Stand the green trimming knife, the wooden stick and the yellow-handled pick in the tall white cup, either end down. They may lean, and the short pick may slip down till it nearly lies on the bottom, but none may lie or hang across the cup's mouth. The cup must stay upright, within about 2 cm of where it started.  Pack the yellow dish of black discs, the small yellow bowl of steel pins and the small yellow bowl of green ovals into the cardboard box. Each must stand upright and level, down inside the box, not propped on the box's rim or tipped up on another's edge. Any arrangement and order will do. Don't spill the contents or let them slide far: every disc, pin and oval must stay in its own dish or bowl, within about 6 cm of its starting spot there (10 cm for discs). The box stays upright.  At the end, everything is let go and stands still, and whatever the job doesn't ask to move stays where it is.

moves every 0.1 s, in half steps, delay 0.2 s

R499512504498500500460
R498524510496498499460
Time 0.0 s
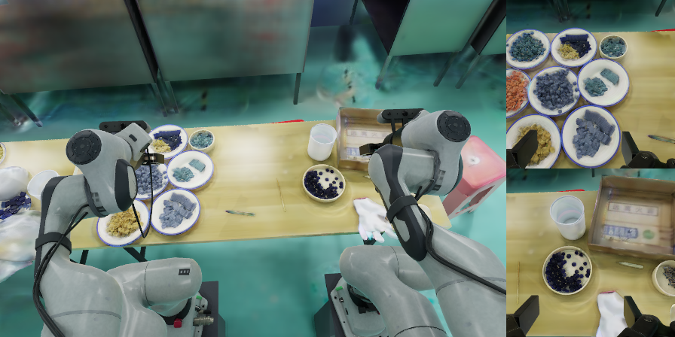C557 R593698392496589546600502504088e582649243 L411693385497587550600502504088e434651233

R498550520492496501460
R498570532488494500460
R496574534488492500469
R495580540486490499479
R495584542486490499489
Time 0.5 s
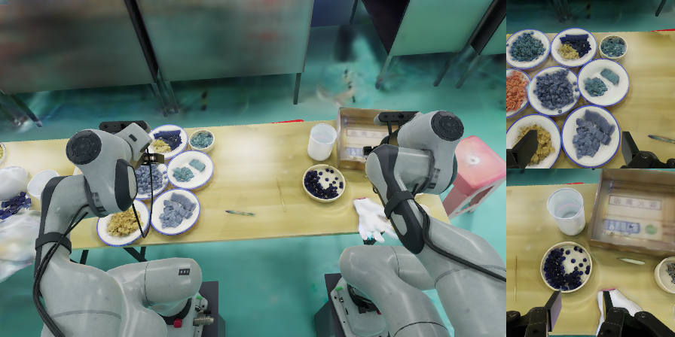C557 R592706395496591541600502505037e582645248 L411693385497587550600502504088e434651233

R494588544486490499500
R496572536488490500500
R498574536488490500500
R497574538488490500500
R496578542488490500500
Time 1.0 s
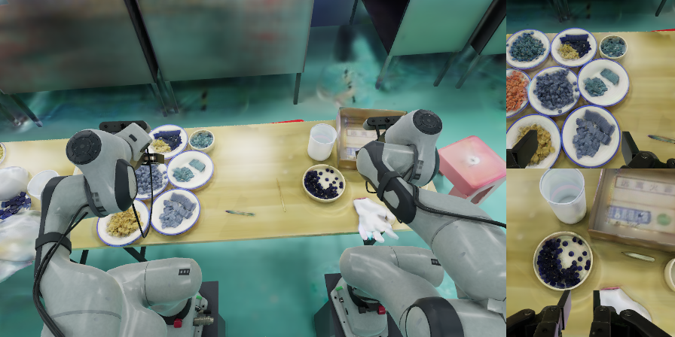C557 R592721400495594533600502508026e584634261 L411693385497587550600502504088e434651233

R497562540490490500500
R498566542488490500500
R498568546486490499500
R497576550486490499500
R498564546488492500500
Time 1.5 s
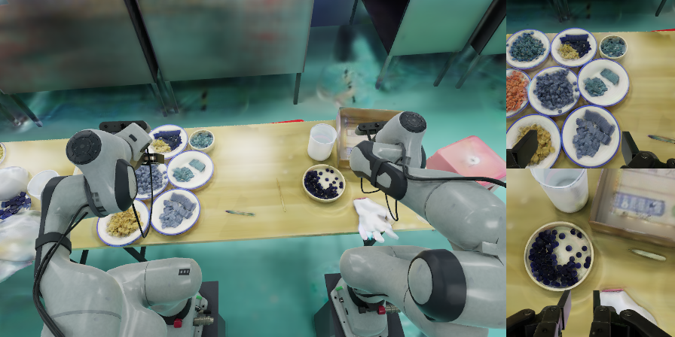C557 R591735404495597526599502512026e586626278 L411693385497587550600502504088e434651233

R497570548488492500500
R495574550488492500500
R495580552488490500500
R494568546489492502500
R495572548487492502500
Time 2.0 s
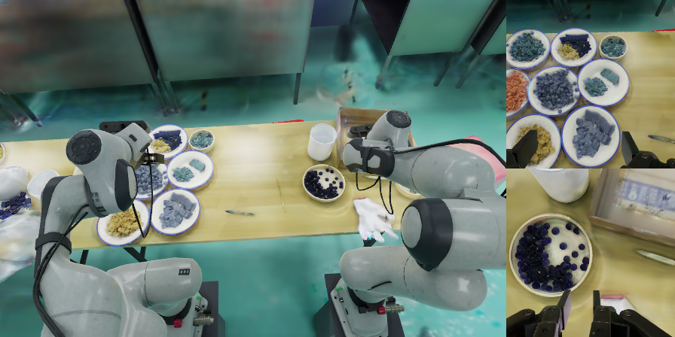C557 R591751410496599516599501516026e587622300 L411693385497587550600502504088e434651233

R495574550488492500500
R495578552488492500500
R495568548490494500500
R496564544490494500500
R496556542492494501500
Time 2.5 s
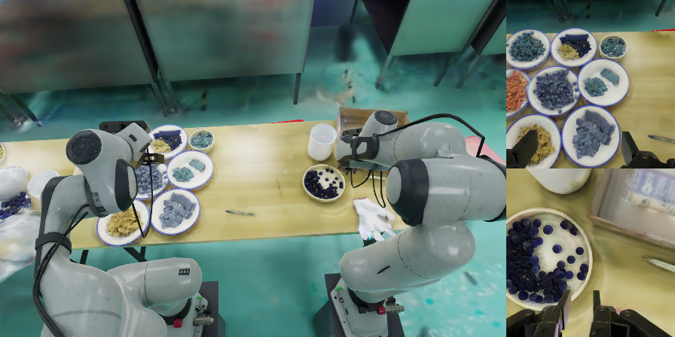C557 R590765416497600507598502520026e585623320 L411693385497587550600502504087e434651233

R495548538494494501500
R494540535496496501500
R492532531496496501500
R491524527
R490514523
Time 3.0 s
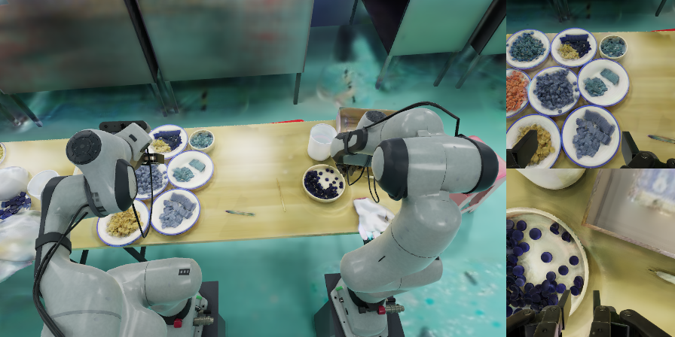C557 R591775420498600501598501522026e584627334 L411693385497587550600502504087e434651233

R490512521
R491512519499496504500
R491514519
R493516519498496502500
R493514519
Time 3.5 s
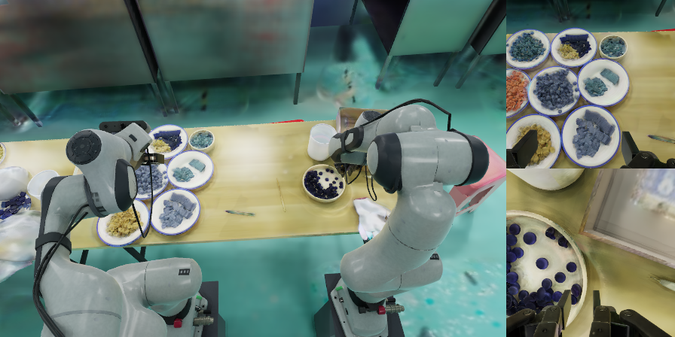C557 R590778422498600500597502523026e583629339 L411693385497587550600502504087e434651233

R493508517
R492502513
R492498511
R492496509
R492496509
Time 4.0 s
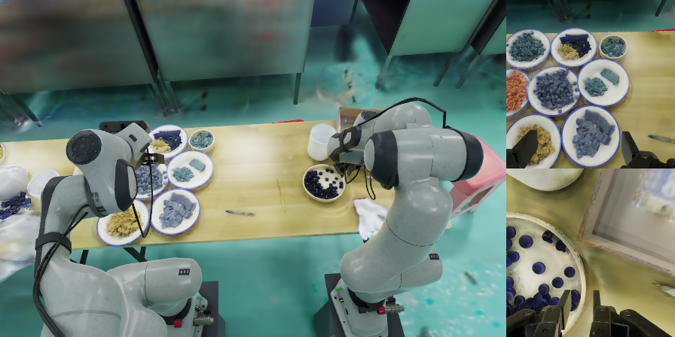C557 R590780423499600498597501524026e583630342 L411693385497587550600502504087e434651233

R493498507
R493498505
hold
hold
hold
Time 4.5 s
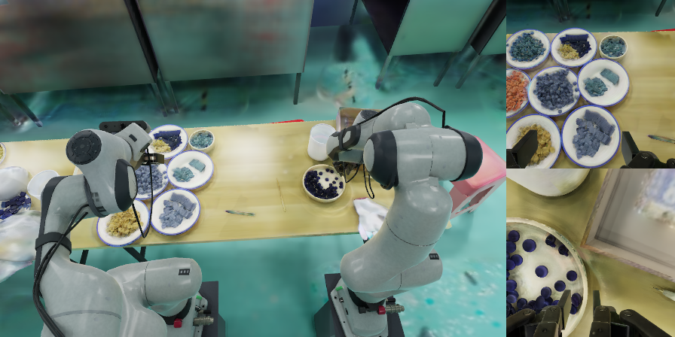C557 R589779424498600499597502524026e583630342 L411693385497587550600502504087e434651233

hold
hold
hold
R504522499
R506544499
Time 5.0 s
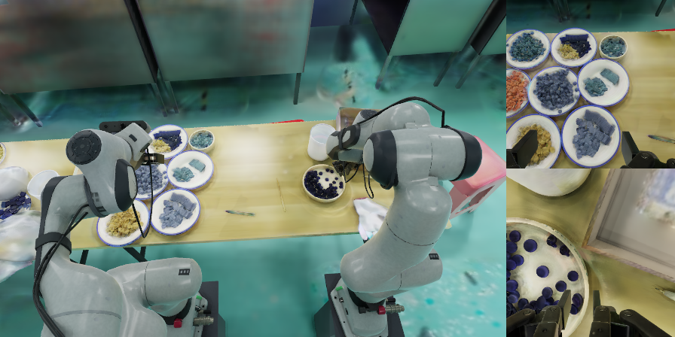C557 R589780424498600499597502524026e582631343 L411693385497587550600502504087e434651233

R506556499
R507562505
R504550509
R504536511
R506520511
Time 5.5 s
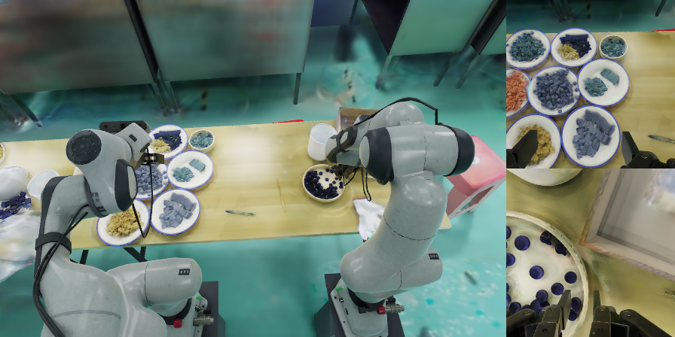C557 R589788423498600497597503524026e582633347 L411693385497587550600502504087e434651233

R506506509
R506500509
R505498507
R505498505
R503498505
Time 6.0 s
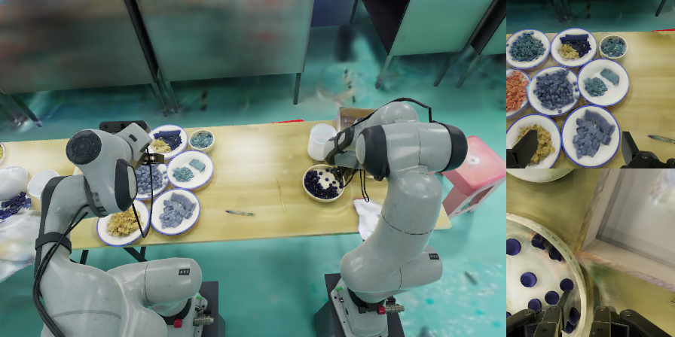C557 R589790423498600497597503524026e582635350 L411693385497587550600502504087e434651233

R504498503504500501474
R502500498502500500474
R501500496502500500474
R499500494500500500489
R499500494
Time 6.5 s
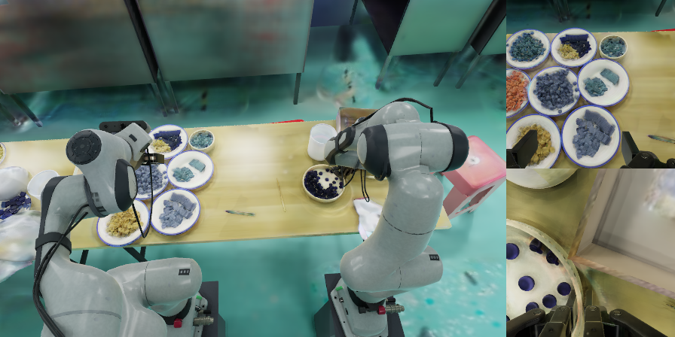C557 R590790425498600499597503524005e582635350 L411693385497587550600502504087e434651233

R499500494
R499500494
R499500494
R499500494
R499500494
R499500494
R499494494
R499488494
R499468494
R499448494
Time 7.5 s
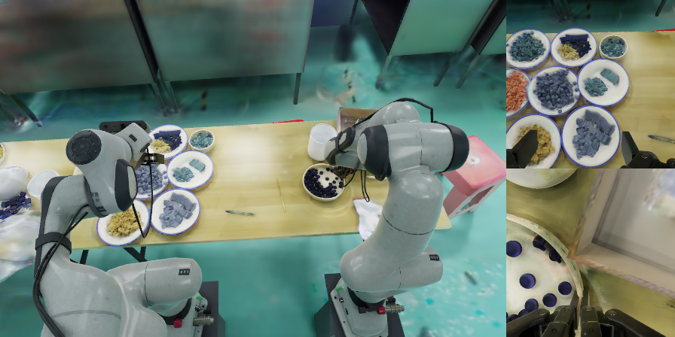C557 R590790424498600499597503524004e582635349 L411693385497587550600502504087e434651233

R498438498
R500432500
R502442502
R506458501
R508470501
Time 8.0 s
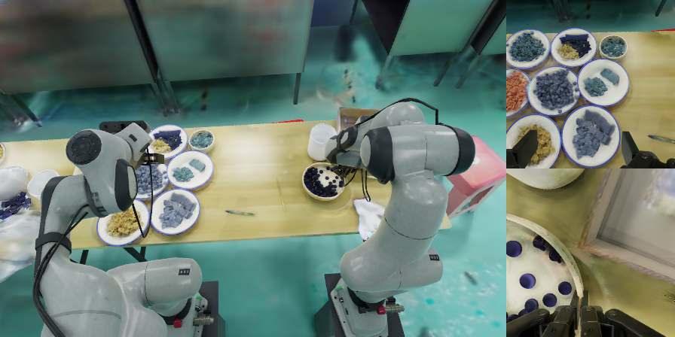C557 R589784423496600499597504524004e583633346 L411693385497587550600502504087e434651233

R508478501
R510482502
R509480504
R507480505
R505484507
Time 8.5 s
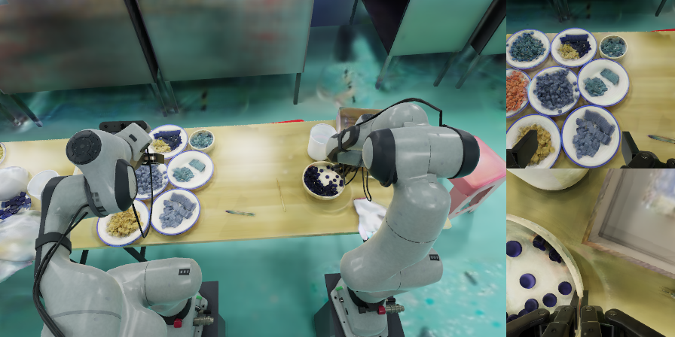C557 R589783423496600499597504525004e583631343 L411693385497587550600502504087e434651233

R501490508
R501496508
R501502506
R501504504
R501506504
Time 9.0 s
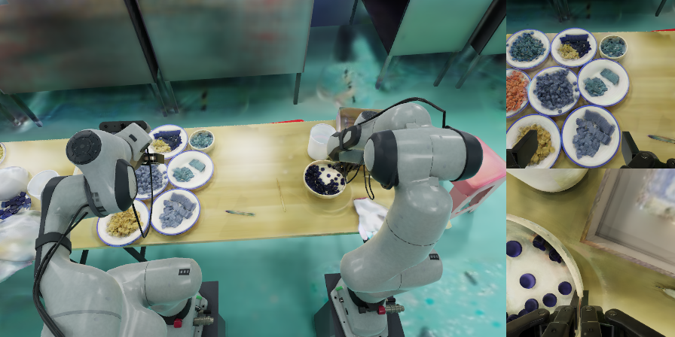C557 R590780423497600499597503524004e583630342 L411693385497587550600502504087e434651233

R502506502
R502506502
R502506502
R502506502
R502506502
R502506502
R500504502
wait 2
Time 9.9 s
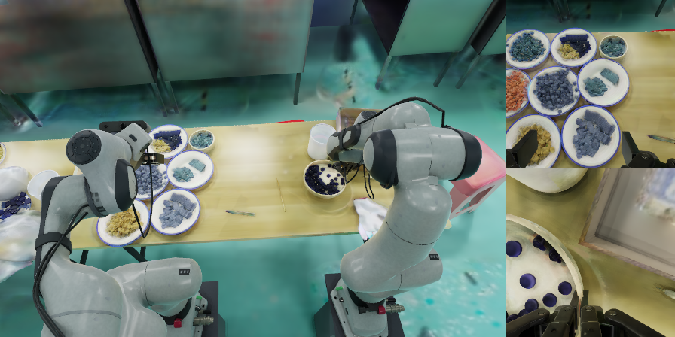C557 R590781423498600498597503524004e583631342 L411693385497587550600502504087e434651233

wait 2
R507490493
R513480486
R534454468
R552428450
R567400453502504502496
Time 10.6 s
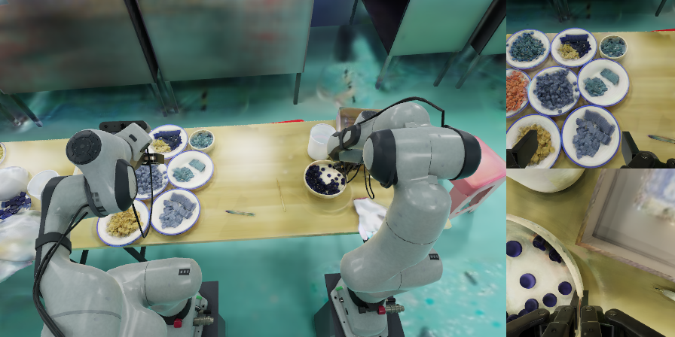C557 R592780423498600498597502524004e584630341 L411693385497587550600502504087e434651233

R575382459504506503496
R574376493503508505496
R572380527503510505496
R562402550502510502496
R557424565502508502496
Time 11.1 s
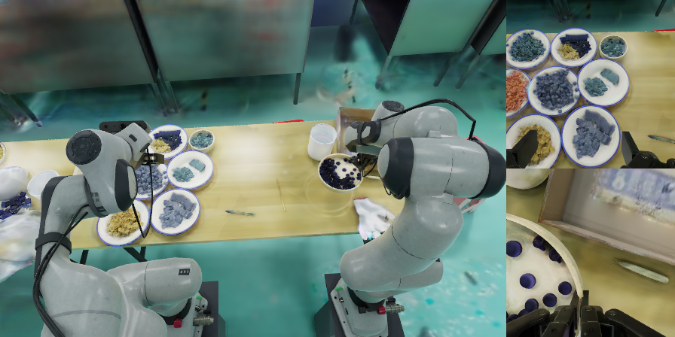C557 R605765421498600498598502519004e587626331 L411693385497587550600502504087e434651233

R552446570500508502496
R539468556498506502496
R540484560498508502496
R542492569498510502496
R549494578499514504496
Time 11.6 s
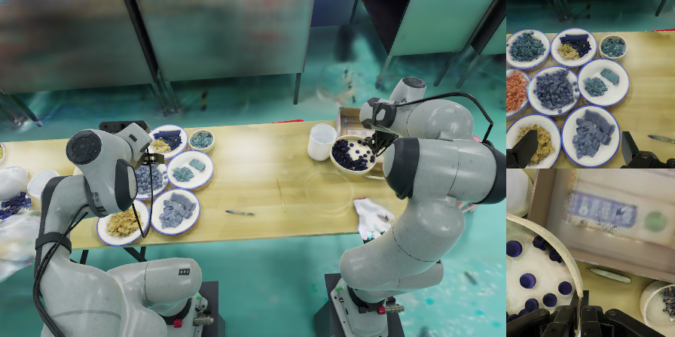C557 R616750431499600500599501512004e589626330 L411693385497587550600502504087e434651233

R539496568499512506496
R538504572501512506496
R537512576501514508496
R540518584501516508496
R530518570501512508496
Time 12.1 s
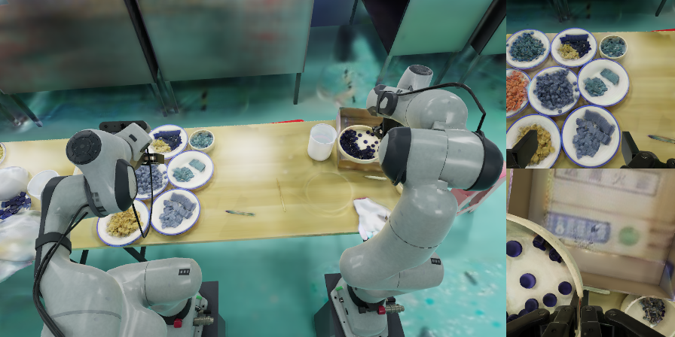C557 R626749443501600499600499505004e590631341 L411693385497587550600502504087e434651233

R532530573501512508496
R531540575501512508496
R534546579503514509496
R527540566502512511496
R525550563502512511496
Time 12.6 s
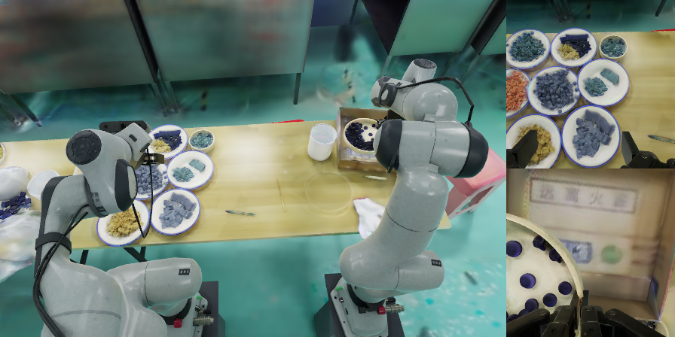C557 R635753455501600499600499498004e592638353 L411693385497587550600502504087e434651233

R523558563502510511496
R522568567503512509496
R514558557503510509496
R509568552502508511496
R503576549504508511496
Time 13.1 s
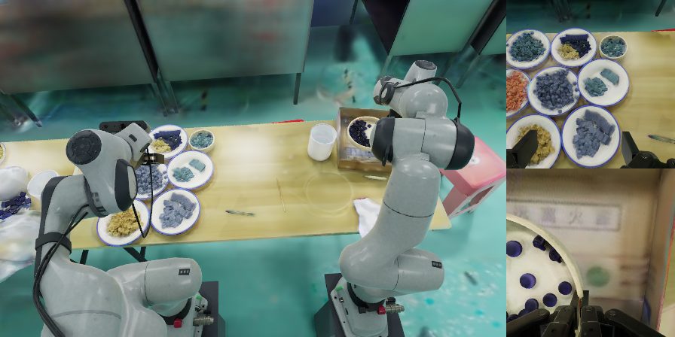C557 R641762462502600498600498493004e595647363 L411693385497587550600502504087e434651233

R502582547504508511496
R499562540506506511496
R489558537506506509496
R482550533508504510496
R477546528508504510496
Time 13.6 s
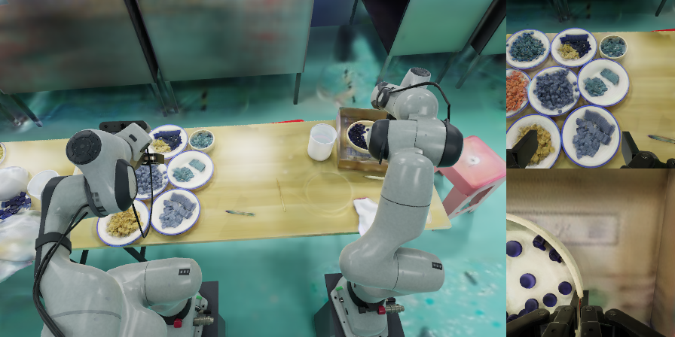C557 R644775467501600496599498490004e598657370 L411693385497587550600502504087e434651233

R475544526508504510496
R482532523508504510496
R482528521508504510496
R482524521508504510496
R480522519509504508496
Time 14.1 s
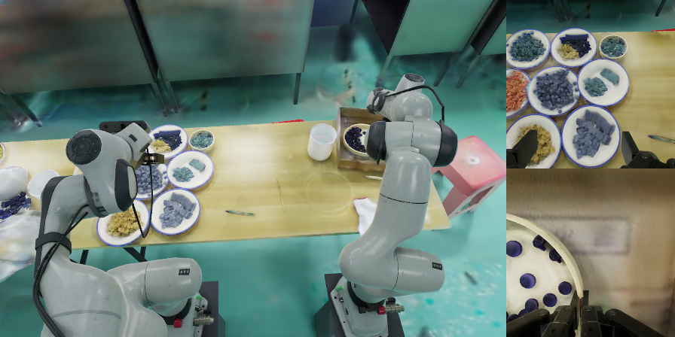C557 R642783469501600496599499489004e598662373 L411693385497587550600502504087e434651233

R480522519509504508496
R478524518507504507496
R481522515506504509496
R483522515506504509496
R485516516507504507496
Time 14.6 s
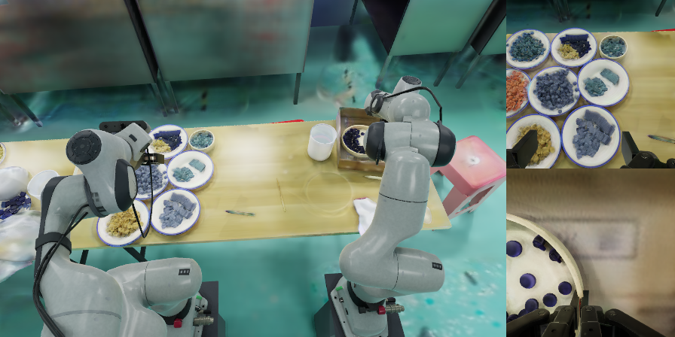C557 R641786469501600496599499489004e598663374 L411693385497587550600502504087e434651233

R487514516507504507496
R487512516507504507496
R487512516507504507496
R487512516507504507496
R487512516507504507496
R489510514507502507496
R494506509505500505496
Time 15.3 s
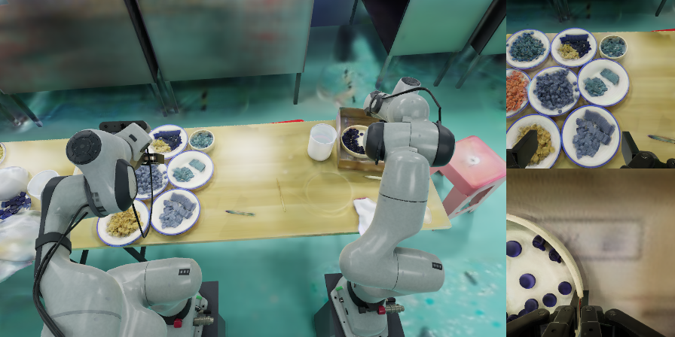C557 R640787470499600498599500488004e598664374 L411693385497587550600502504087e434651233

R499502506
hold
hold
hold
hold
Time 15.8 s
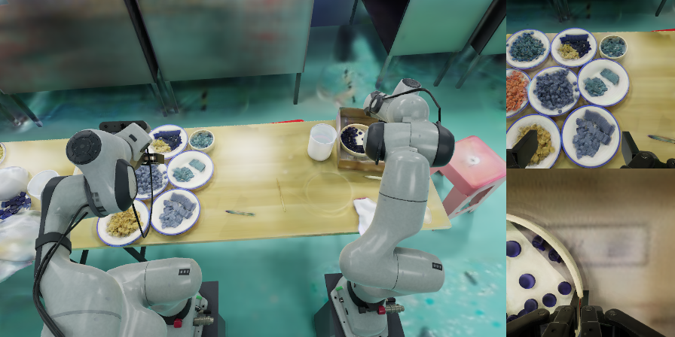C557 R639788472497600500599503487004e598664375 L411693385497587550600502504087e434651233

hold
hold
hold
hold
R500500498500500500515
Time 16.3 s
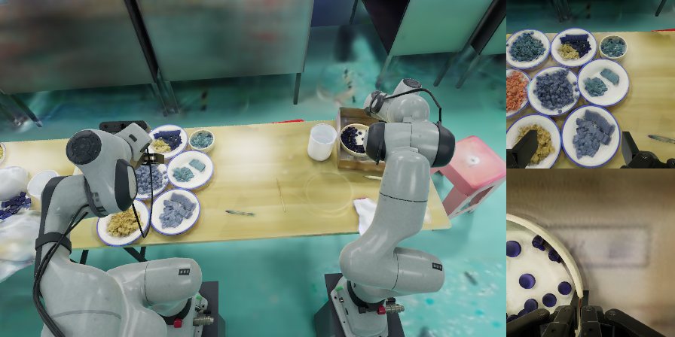C557 R639788472497600500599503488004e599664375 L411693385497587550600502504087e434651233

R500500498500500500515
R500500498500500500515
R500500498498500500505
hold
hold
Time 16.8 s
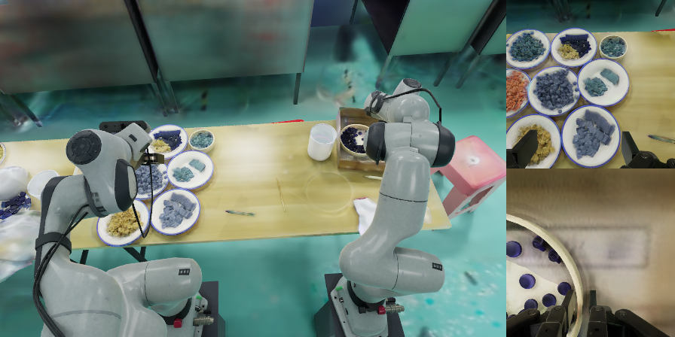C557 R639788472497600500599503488019e599664375 L411693385497587550600502504087e434651233

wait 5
R498490498
R500480498
R501456492
R503432484
R506410456
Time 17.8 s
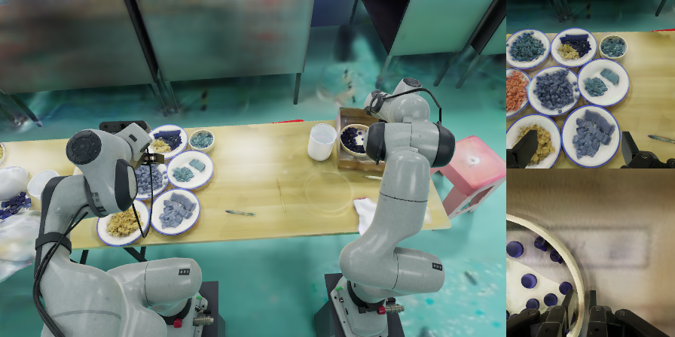C557 R639787472496600500599503488019e599663374 L411693385497587550600502504087e434651233

R510394431499500496500
R510406402499500494500
R508422379497500493500
R503440369495498493500
R501460392497496491500
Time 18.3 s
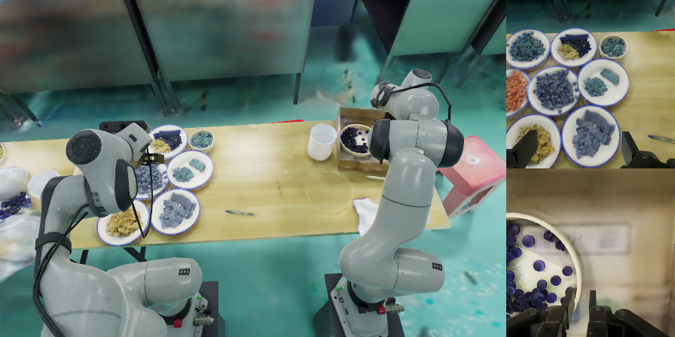C557 R641772467496600501599504486019e598654368 L411693385497587550600502504087e434651233

R503468395499496492511
R505472393500496490511
R506472385500496490511
R504472399500496490500
R503476395501496492500
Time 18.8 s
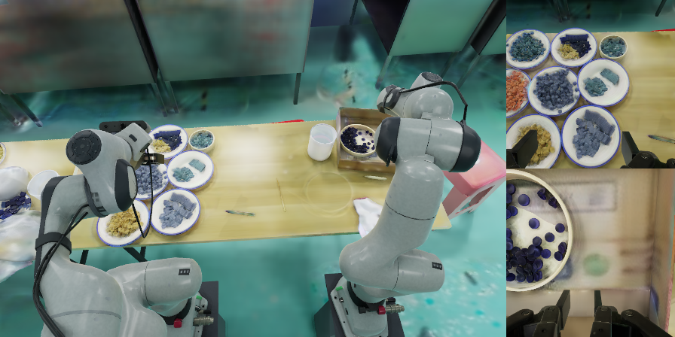C557 R643767453498600499599502486029e596643359 L411693385497587550600502504087e434651233

R501482391501496492500
R505486381502496490500
R502490401501496492500
R497504404501496492500
R496516408503494492500
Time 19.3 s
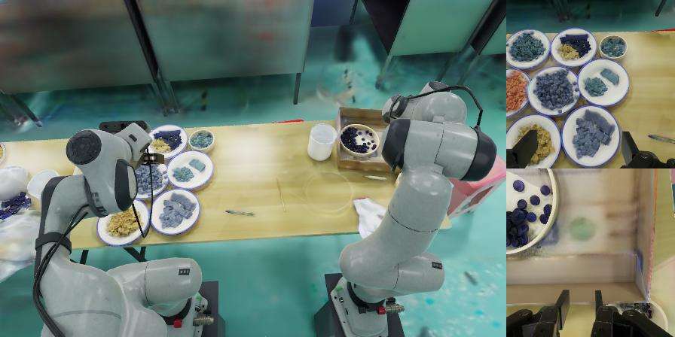C557 R646764435500600498599499486030e596635349 L411693385497587550600502504087e434651233

R498526408501494492500
R498522420501494492500
R496522434503494494500
R495520448503494494500
R494518454503496494500
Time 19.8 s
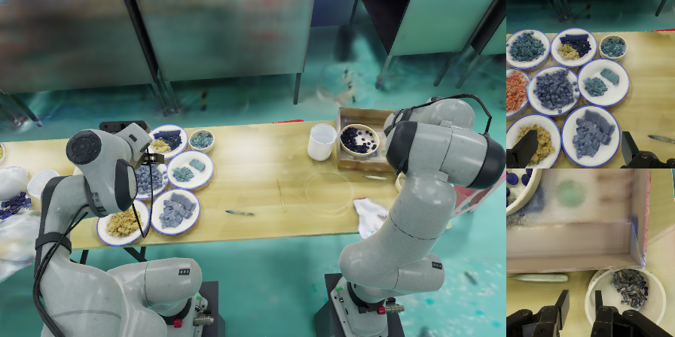C557 R647770423502600497599497486030e595632344 L411693385497587550600502504087e434651233

R495516459503496494500
R497514463503496494500
R498512465503496494500
R499512469503494496500
R499512473503494496500
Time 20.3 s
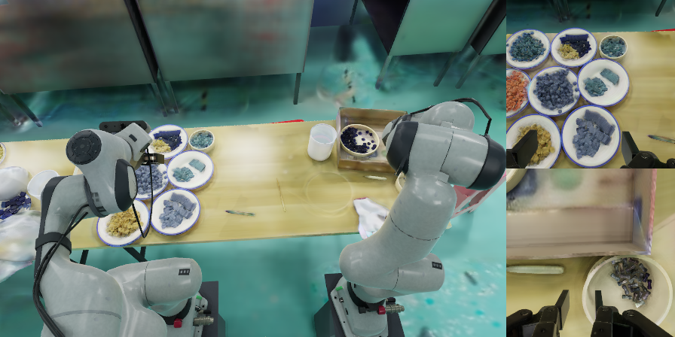C557 R646774419503600498599497486030e596632344 L411693385497587550600502504087e434651233

R500514476503496496500
R500512480503496496500
R499510482503496496500
R499508486503496496500
R499506486503496496500
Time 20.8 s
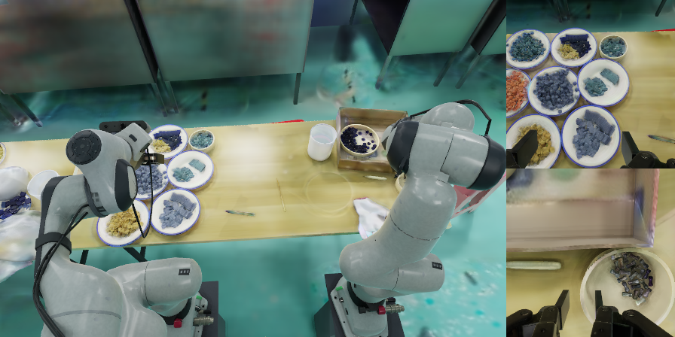C557 R647776417503600497599496486030e596632344 L411693385497587550600502504087e434651233

R498504487
R498504487
R496502487
R496498489
R497494493
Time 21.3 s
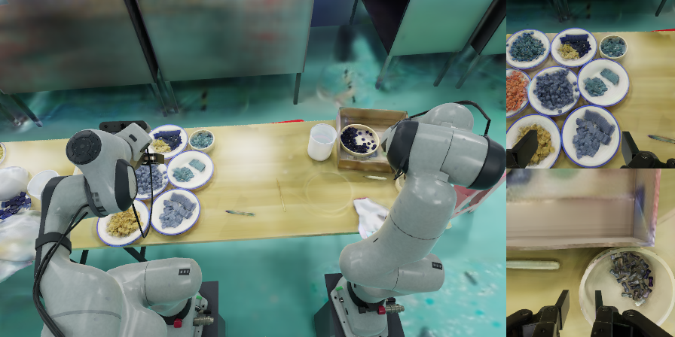C557 R647777416504600498599496487030e596632344 L411693385497587550600502504087e434651233

R497490495
R498490500
R498492500
R498494498
hold
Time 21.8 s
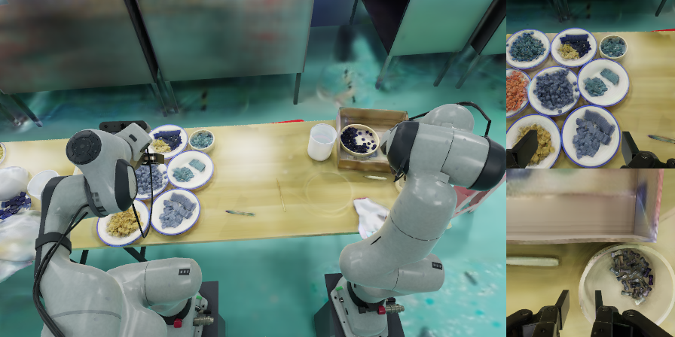C557 R647777416505600499599495488030e596632343 L411693385497587550600502504087e434651233

hold
hold
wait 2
R498524500
R498546500
R500560500
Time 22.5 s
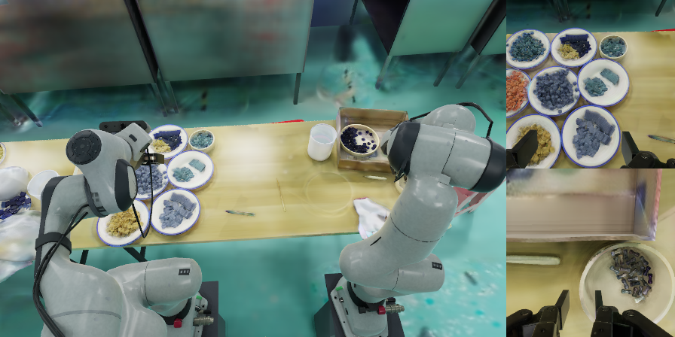C557 R646776415505600499599495488030e596632343 L411693385497587550600502504087e434651233

R503568505
R506562509
R506550511
R506534513
R505522517
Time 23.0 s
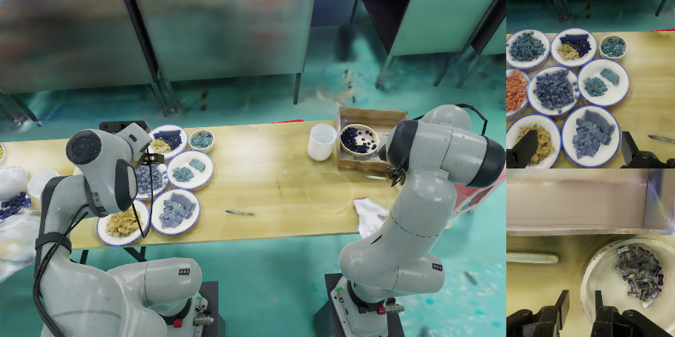C557 R645784413506600498599494489030e597634346 L411693385497587550600502504087e434651233

R505514519
R505512519
R505512519
R505512517
R505512515504502503470
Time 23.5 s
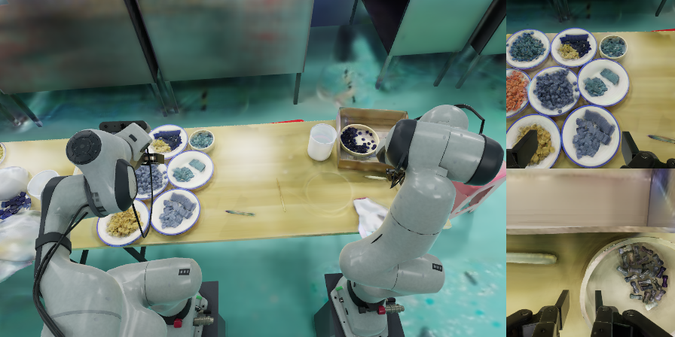C557 R645785413506600497599494489030e597635348 L411693385497587550600502504087e434651233

R506512511502500500470
R504508509500500500471
R503504505500500500485
hold
R498502498
